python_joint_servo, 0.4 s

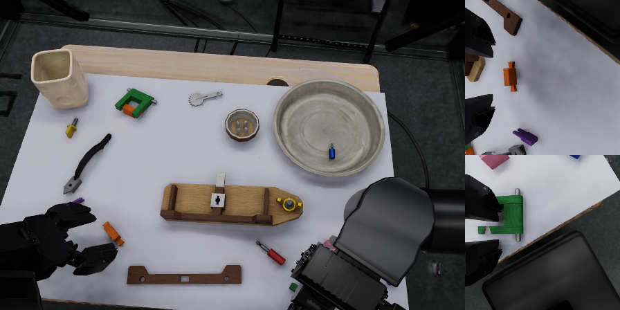R joints -82 -41 101 -127 37 -60 70, 212 -105 41, -1 0 -100, -87 50 1, 27. L joints 28 40 12 -158 157 -78 69, 288 270 81, 38 -34 -86, 74 68 6, 55. Camera 155 21 759, 41 3 -91, 7 -100 0
right.servo_j([-1.428, -0.722, 1.756, -2.223, 0.652, -1.045, 1.230])
right.gripper.move(0.027)
left.servo_j([0.483, 0.698, 0.216, -2.755, 2.747, -1.364, 1.210])
left.gripper.move(0.055)

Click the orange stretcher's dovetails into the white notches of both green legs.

left.servo_j([0.469, 0.669, 0.215, -2.738, 2.705, -1.398, 1.262])
left.gripper.move(0.056)
